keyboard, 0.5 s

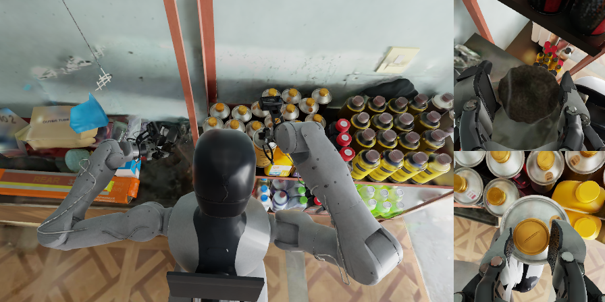R 144 746 470, -20 81 56, 97 10 20, 39. L -257 995 555, 76 51 41, 51 -7 -86, 68. Camera 1331, 0 88 47, 100 -1 0

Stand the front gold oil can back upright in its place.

R> a4 f26 w1 x39 L> a7 f57 s21 k5 q2 j8 x41
